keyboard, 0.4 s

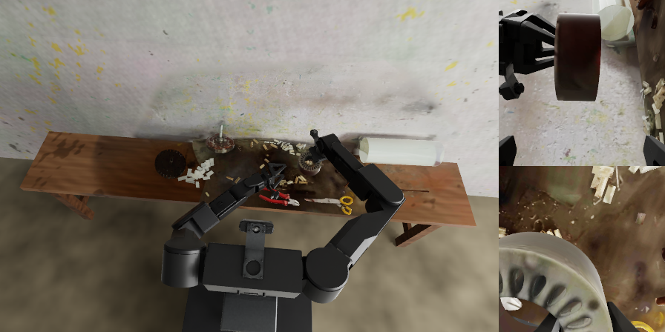R 320 1146 699, -3 99 13, 94 -1 34, 28. L 161 1163 644, 89 0 46, 2 100 -5, 85. Camera 1327, 1 87 50, 100 -1 0

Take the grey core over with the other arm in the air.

R> a12 w1 q4 x28 L> d10 f1 w5 i3 e2 j1
